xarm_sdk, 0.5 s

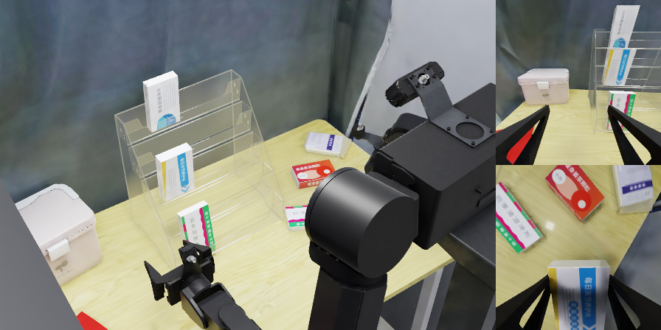R 392 -323 84, 31 8 -95, 39 -92 5, 78. L 420 274 177, 100 -4 0, -4 -100 2, 89. Camera -417 740 1270, 58 -47 -67, -63 -78 0
right.set_servo_cartesian([392.3, -322.6, 84.3, 177.2, -18.8, 23.8])
right.set_gripper_position(660)
left.set_servo_cartesian([420.5, 273.6, 176.8, 84.6, -89.1, 93.2])
left.set_gripper_position(756)

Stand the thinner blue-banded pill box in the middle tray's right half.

right.set_servo_cartesian([392.4, -320.5, 85.4, 177.7, -19.2, 23.6])
right.set_gripper_position(623)
left.set_servo_cartesian([420.5, 273.3, 176.7, 83.7, -89.1, 94.0])
left.set_gripper_position(771)
